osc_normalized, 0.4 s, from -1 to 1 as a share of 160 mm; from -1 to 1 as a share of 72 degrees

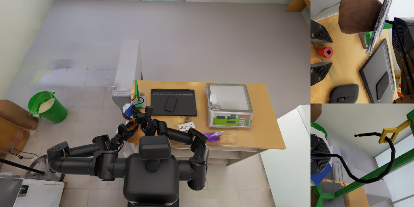R 444 170 150, 75 57 -34, 35 -78 -52, 5. L 364 158 19, 76 -44 -47, -50 -87 0, 39. Camera -115 -23 1255, 48 2 -88, 4 -100 0

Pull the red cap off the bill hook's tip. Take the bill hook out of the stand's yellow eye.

[0.008, 0.091, 0.123, 0.209, 0.021, -0.042, 1.00, -0.048, 0.025, 0.062, -0.002, -0.001, 0.000, 0.23]
